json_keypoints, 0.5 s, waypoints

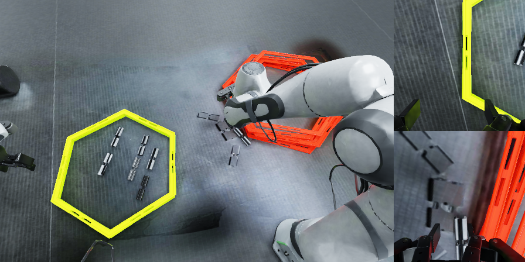R 509 -288 70, -1 0 -100, 23 -97 0, 43. L 545 532 206, 0 0 -100, -30 -95 0, 88. Camera 122 43 925, 43 -16 -89, -35 -94 0
{"right": {"points": [509.3, -287.9, 189.8, 501.5, -257.4, 69.8, 515.6, -318.3, 69.7]}, "left": {"points": [545.1, 531.8, 325.6, 528.5, 480.7, 205.4, 561.2, 583.8, 205.8]}}

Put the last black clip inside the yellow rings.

{"right": {"points": [498.2, -300.1, 182.9, 490.3, -270.1, 63.0, 505.5, -329.9, 62.9]}, "left": {"points": [544.9, 531.9, 325.5, 528.4, 480.7, 205.3, 561.2, 583.9, 205.7]}}
